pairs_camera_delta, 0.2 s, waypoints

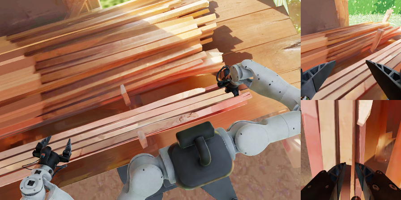R 396 -65 1459, -7 27 96, -32 -92 24, 22. L -392 175 1200, 14 -63 76, 98 18 -3, 80. Camera 1514, 0 -25 -97

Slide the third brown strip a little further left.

R: position x=-16 y=+8 z=-1 rotation rx=-0.5 ry=-0.4 rz=-0.8 grip=+1
